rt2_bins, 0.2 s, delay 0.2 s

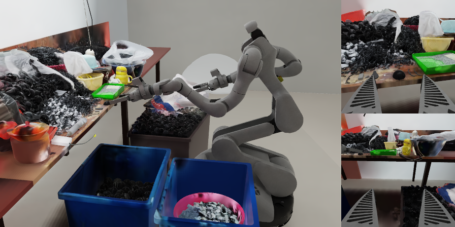R 345 -255 11, 94 1 -34, 1 -100 1, 119. L 780 127 41, 94 -13 -31, -13 -99 0, 119. Base. Camera 153 1973 651, 15 -93 -34, -99 -16 0

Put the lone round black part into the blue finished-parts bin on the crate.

0 128 128 128 128 128 128 3 140 124 122 127 128 127 36 128 128 128
